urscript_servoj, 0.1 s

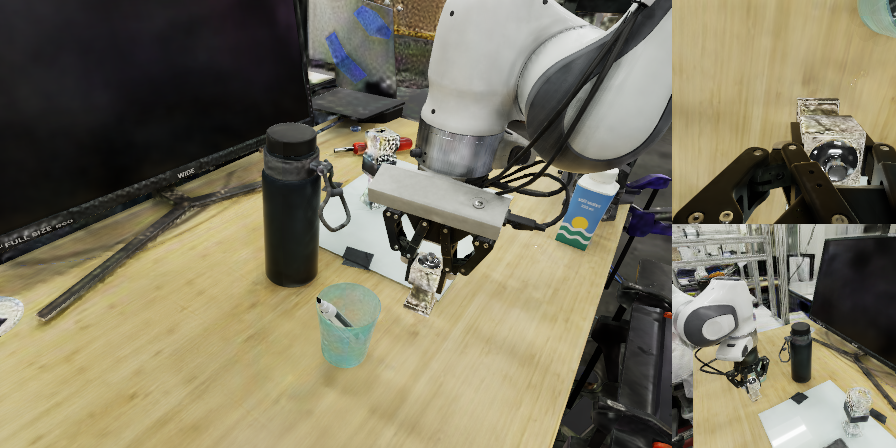R joints -3 10 20 -145 -7 156 105, 441 139 79, 2 1 -100, 99 10 2, 38. Camera 306 589 454, 44 -71 -55, -83 -56 5
servoj([-0.0568, 0.1786, 0.3429, -2.5338, -0.1227, 2.7288, 1.8359])
rq_move(144)

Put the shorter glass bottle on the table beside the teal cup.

servoj([-0.0257, 0.2454, 0.3317, -2.4758, -0.1669, 2.7093, 1.8981])
rq_move(254)
